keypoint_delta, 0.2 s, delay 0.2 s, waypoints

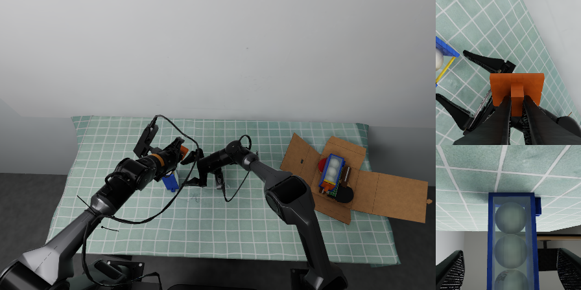R -118 836 357, -85 51 -11, 14 1 -99, 78. L -119 672 349, 28 75 60, 52 -65 56, 9. Camera 911, 0 87 50, 100 0 0

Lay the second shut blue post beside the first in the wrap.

R500502500498498504501499495 L495496507494528469514512470
